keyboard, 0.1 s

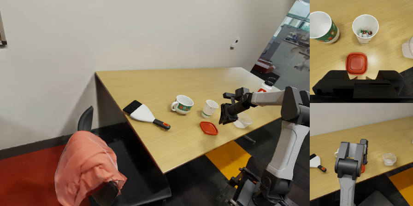R 581 562 780, -10 88 47, 98 1 18, 26. Camera 656, 16 56 82, 96 -28 0

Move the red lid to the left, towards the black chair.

> d1 f1 w1
